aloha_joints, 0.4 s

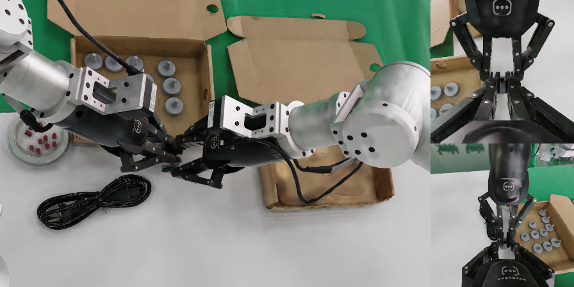R joints 54 24 -156 79 62 -54 52, 357 45 82, 10 49 -86, 98 -19 0, 31. L joints -59 -26 137 -39 -96 78 20, 358 53 110, -13 -69 -71, -98 19 0, 8. Camera 141 210 865, 28 -28 -92, -11 -96 26
[-1.038, -0.459, 2.389, -0.686, -1.674, 1.364, 0.351, 0.07, 0.944, 0.411, -2.726, 1.383, 1.076, -0.935, 0.903, 0.26]

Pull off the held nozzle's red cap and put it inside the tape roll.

[-1.030, -0.534, 2.368, -0.781, -1.701, 1.390, 0.297, 0.00, 0.905, 0.436, -2.678, 1.420, 1.035, -0.948, 0.945, 0.00]
